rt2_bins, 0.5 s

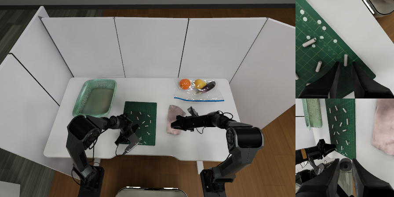R 256 -120 120, 9 80 -60, -8 -59 -80, 21. L 209 140 19, -1 1 -100, -69 72 1, 20. Camera -131 -2 993, 54 3 -84, 3 -100 -2

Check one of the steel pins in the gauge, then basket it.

0 128 128 128 128 128 128 255 128 128 127 128 128 128 205
